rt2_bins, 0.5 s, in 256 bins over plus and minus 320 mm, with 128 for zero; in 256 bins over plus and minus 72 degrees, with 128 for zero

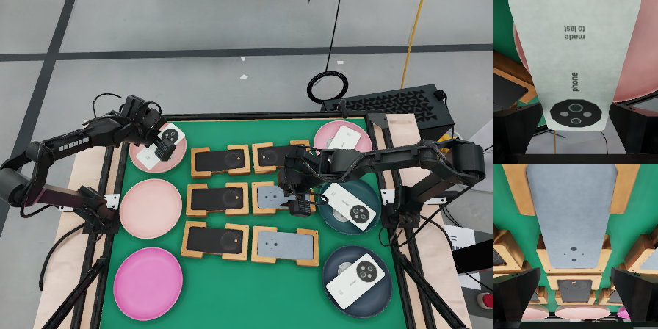R 59 -103 77, -1 55 -83, -100 -1 0, 79. L 248 273 82, 34 -42 -84, 71 70 -6, 73. Camera -274 -6 989, 42 1 -91, -1 -100 -2

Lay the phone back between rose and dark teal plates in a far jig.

0 125 137 150 159 128 128 0 107 105 154 100 114 118 149
